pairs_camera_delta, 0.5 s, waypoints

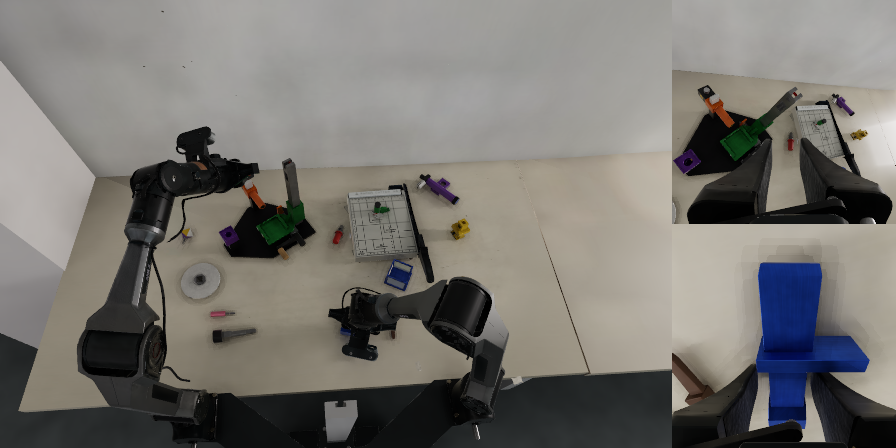R 66 257 1033, 4 35 94, -98 -19 11, 44. L -195 -106 840, 40 -17 90, 90 -12 -42, 22. Camera 992, 0 -53 -85

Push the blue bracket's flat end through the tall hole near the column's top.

R: rotation rx=+0.0 ry=-0.3 rz=-0.5 grip=-44 | L: position x=+1 y=+0 z=+0 rotation rx=-0.2 ry=-0.1 rz=-0.7 grip=+1
